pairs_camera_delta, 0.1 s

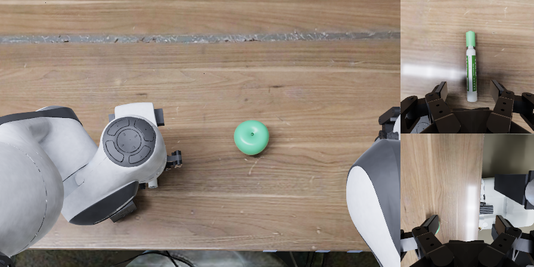R 260 62 724, -1 35 94, 1 94 -35, 85. L -104 65 994, -3 17 99, 99 -11 5, 64. Camera 1008, 0 -34 -94

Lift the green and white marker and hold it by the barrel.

L: position x=+4 y=-4 z=+25 rotation rx=-0.4 ry=+1.0 rz=-0.5 grip=+1
